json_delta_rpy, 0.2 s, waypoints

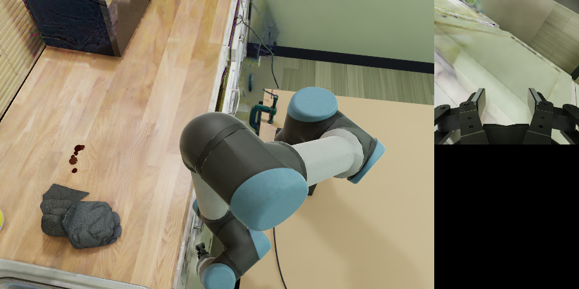R 232 306 -214, 21 -40 -89, -50 74 -45, 50. Camera 136 656 959, 9 -55 -83, -99 -16 0

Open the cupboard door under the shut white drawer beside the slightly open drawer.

{"arm": {"position": {"x": 5.1, "y": -0.6, "z": -6.7}, "rotation": {"roll": 0.2, "pitch": -0.1, "yaw": -0.1}}}
